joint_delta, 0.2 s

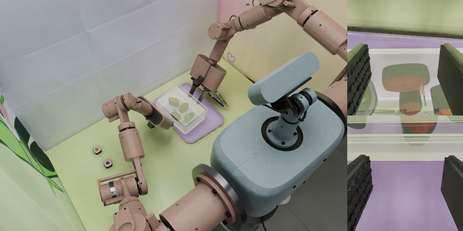R joints 6 89 -59 -59 0 -41 89, 488 -192 65, -6 51 -86, 100 8 -2, 46. L joints 35 103 104 51 -31 -93 61, 475 -26 57, 5 -50 -86, 100 8 1, 45. Camera -147 418 1180, 45 -35 -82, -61 -79 0

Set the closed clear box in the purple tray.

R505490495493497497496501 L490514504475497518500501
